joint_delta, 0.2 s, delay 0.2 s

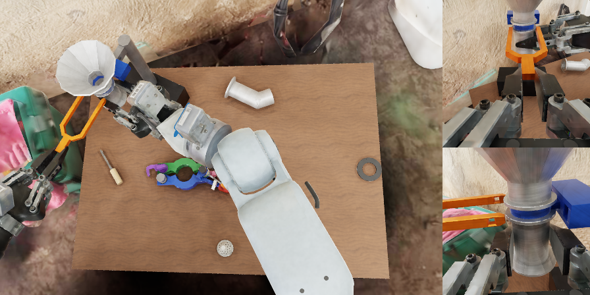R joints -65 70 2 93 12 1 -33, 432 88 298, 48 86 -18, 87 -49 -3, 34. L joints 48 -17 64 -121 -27 -32 -48, 315 145 326, 86 -43 -25, -45 -89 0, 12. Camera 147 -199 967, 26 11 -96, 3 -99 -11

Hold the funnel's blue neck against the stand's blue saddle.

R500500500500500500500486 L494495497502491505505488
